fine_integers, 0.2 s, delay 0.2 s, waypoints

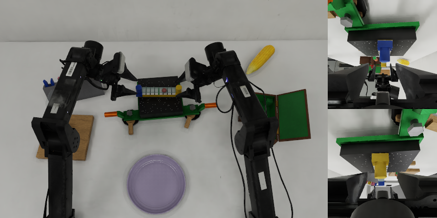R 481 -54 104, -2 79 -61, -100 -2 1, 57. L 477 106 127, 0 -79 -61, 100 1 0, 53. Camera -18 -20 885, 47 2 -88, 1 -100 -2
48101,-5449,10444,-16863,16678,8422,5723,47721,10558,12734,16682,16864,-8192,5288

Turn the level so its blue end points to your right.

48608,-3158,8616,-16875,16643,8275,5810,47703,10500,12683,16671,16886,-8258,5352
